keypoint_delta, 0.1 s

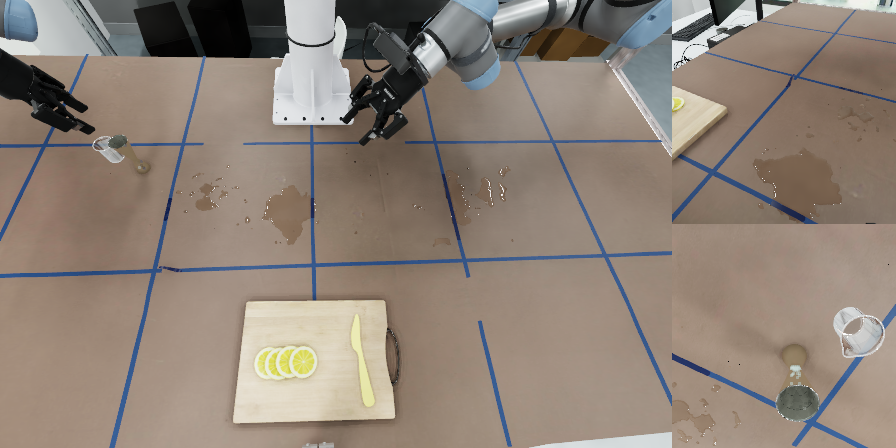R -541 505 479, 30 94 17, -51 0 86, 72. L 63 478 447, -66 65 -38, -50 0 86, 69. Camera 704, 4 91 42, 100 -5 0

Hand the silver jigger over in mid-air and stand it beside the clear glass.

R497492499499500504504500496 L500500500498500504502500496
